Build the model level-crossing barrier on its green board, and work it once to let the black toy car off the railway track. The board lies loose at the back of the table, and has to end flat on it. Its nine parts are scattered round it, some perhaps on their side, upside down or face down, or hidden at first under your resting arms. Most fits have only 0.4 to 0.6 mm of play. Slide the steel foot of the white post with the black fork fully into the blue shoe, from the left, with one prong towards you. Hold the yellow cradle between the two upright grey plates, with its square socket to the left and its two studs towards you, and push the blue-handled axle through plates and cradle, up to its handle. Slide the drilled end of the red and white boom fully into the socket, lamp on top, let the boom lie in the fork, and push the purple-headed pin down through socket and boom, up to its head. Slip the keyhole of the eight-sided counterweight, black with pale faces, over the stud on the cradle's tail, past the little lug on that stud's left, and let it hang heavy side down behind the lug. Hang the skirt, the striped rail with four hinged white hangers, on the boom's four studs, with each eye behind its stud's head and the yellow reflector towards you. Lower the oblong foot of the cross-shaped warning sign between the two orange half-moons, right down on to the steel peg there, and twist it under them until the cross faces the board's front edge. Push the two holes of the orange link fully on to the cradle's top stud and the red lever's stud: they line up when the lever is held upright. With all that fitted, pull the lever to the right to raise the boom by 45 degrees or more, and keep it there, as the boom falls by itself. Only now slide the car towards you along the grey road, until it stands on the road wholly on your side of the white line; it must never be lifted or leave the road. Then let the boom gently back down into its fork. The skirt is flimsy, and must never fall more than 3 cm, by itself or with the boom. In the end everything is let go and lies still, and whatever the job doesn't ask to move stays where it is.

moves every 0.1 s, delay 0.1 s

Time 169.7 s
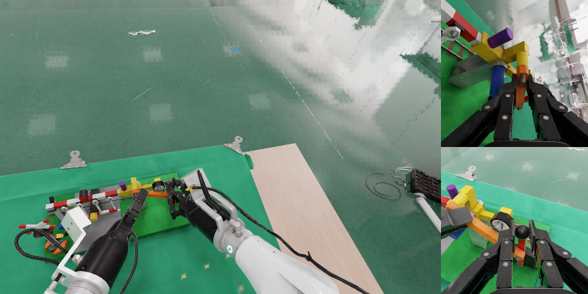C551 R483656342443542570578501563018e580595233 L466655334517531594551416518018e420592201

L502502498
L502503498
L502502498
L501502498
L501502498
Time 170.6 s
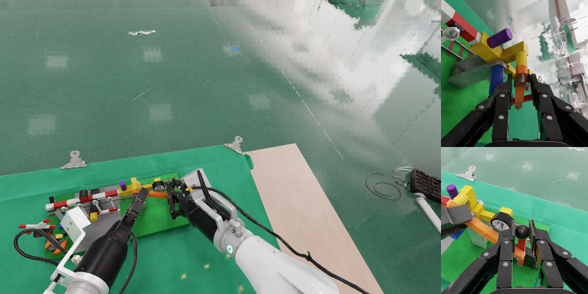C551 R483656342443542570578501563018e580595233 L467655332518531593551416518023e419592200

L495495488
L494494485501501504500
L494494483501502508500
L492498482503507522500
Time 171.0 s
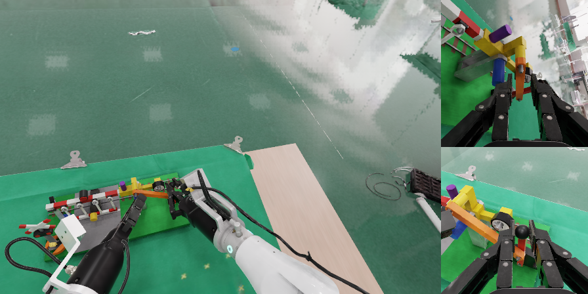C551 R483656342443542570578501563018e580595233 L466653327518531593555418517023e416591197

L492502482505512534500
L488506486505514540500
L487507491505515543500
L485509496505515544500
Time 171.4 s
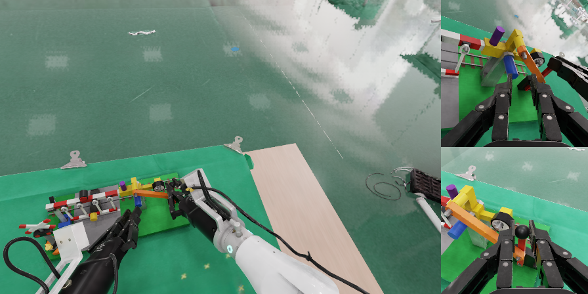C551 R483656342443542570578501563018e580595233 L463655320518535592590456499023e411588194

L485512498505515544500e497497503
L485513500504515544500e499498504
L484515500503515543500
L485514501503515543500
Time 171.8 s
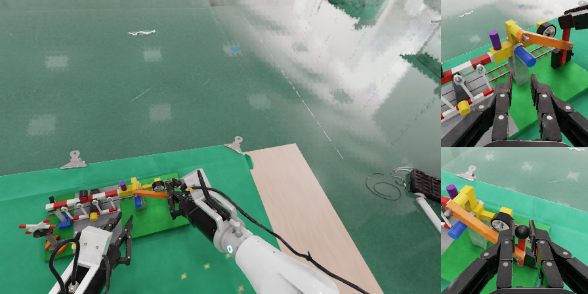C551 R483656342443542570578501563018e580595233 L458661319516540590594521475023e409586197

L483514502503516544500
L486514502502517543500
L486513503501517543500
L487512503501516540500
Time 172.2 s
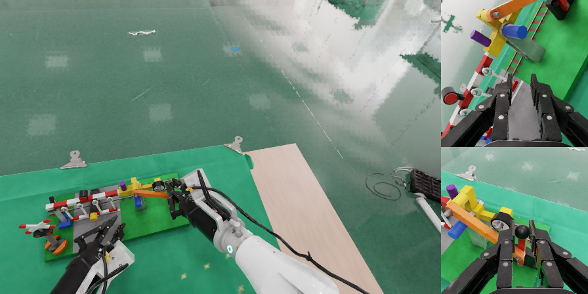C551 R483656342443542570578501563018e580595233 L452667319510546588553572456023e409584203

L489511503501515536500e504498511
L491507503500511526500e503499506
L494504502500507516500
L498500502500503507500
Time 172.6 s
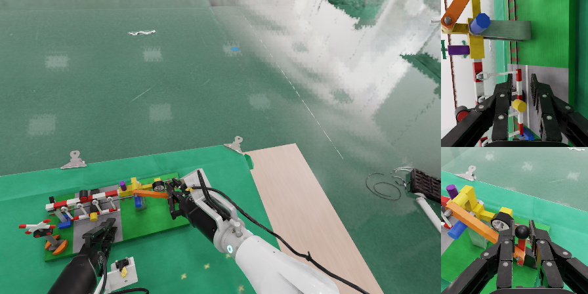C551 R483656342443542570578501563018e580595233 L447672319506549587507587451023e410583207

hold
L500497503
L501498502
L501498502
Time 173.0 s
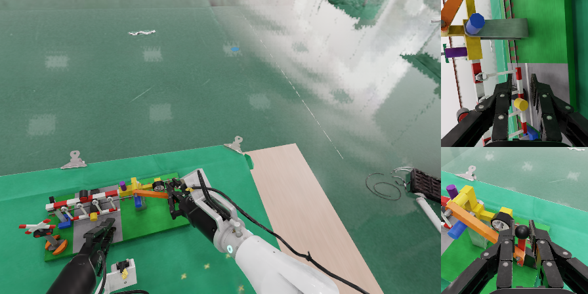C551 R483656342443542570578501563018e580595233 L447672319505550587503587450023e410583208

hold
hold
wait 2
R502500501499501502500 L500500500500500500476
R504500502497502503500 L500500500500500500476
